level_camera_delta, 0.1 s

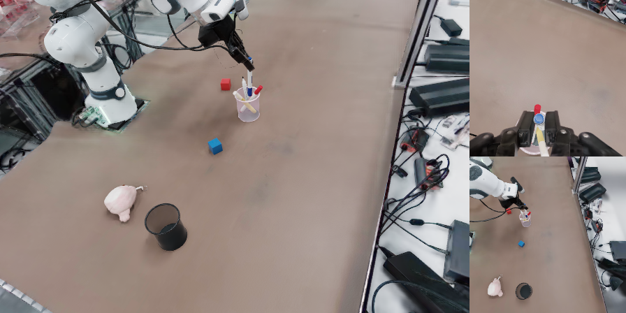R -14 525 862, 48 88 5, 9 0 -100, 12. Camera 751, -8 74 67, 99 11 0

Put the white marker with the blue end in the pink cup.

R504545498500500501488
